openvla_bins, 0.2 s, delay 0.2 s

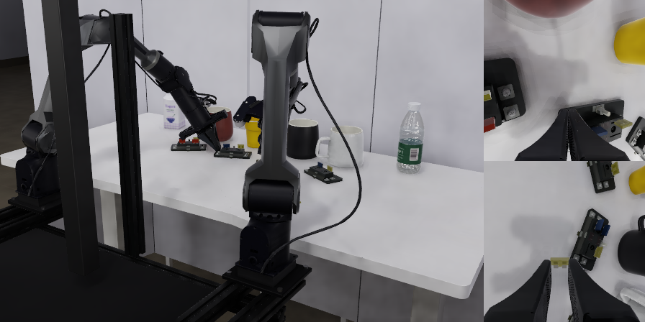R 64 -27 1424, -11 61 78, 43 -68 59, 16. L -69 -41 1632, 50 79 35, 86 -43 -27, 0. Camera 500, 0 -95 -32

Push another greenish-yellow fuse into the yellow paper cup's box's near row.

114 120 144 143 153 167 0 128 128 128 128 128 128 0
